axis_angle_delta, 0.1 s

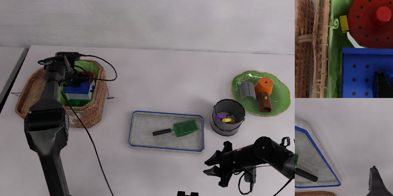R 182 -117 104, 12 56 -82, -98 20 -1, 27. L 501 376 119, 44 -1 -90, 0 -100 1, 18. Camera -217 56 957, 62 4 -78, 6 -100 0

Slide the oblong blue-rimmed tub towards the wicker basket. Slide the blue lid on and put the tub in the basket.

right gripper: 2.8
left position: -0.5 -0.2 -1.4; rotation: 0.01 1.00 -0.01 1.6; gripper: 0.0
